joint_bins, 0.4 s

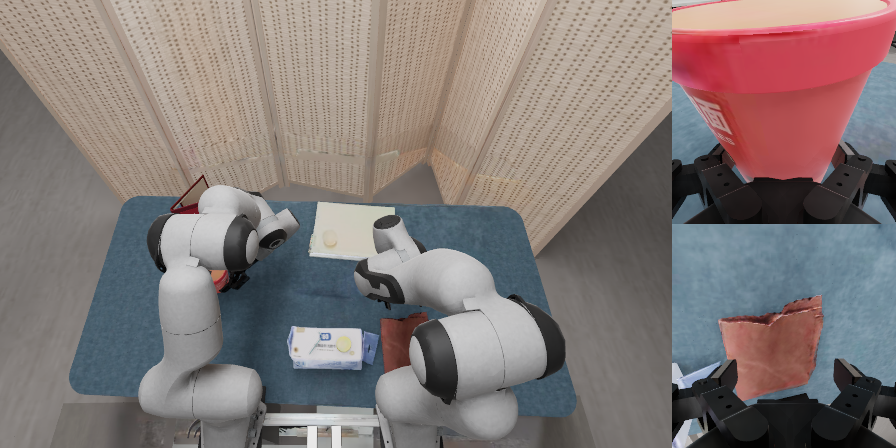R joints 10 -14 -1 -162 -14 125 -24, 266 -248 125, -33 -25 -91, 1 -97 26, 85. L joints -2 35 -8 -123 47 97 150, 384 345 50, -46 78 -42, 86 51 -1, 81. Camera -137 -27 1261, 52 -1 -86, -1 -100 1

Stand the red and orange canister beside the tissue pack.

129 128 127 128 127 127 130 255 129 129 127 129 128 127 129 152
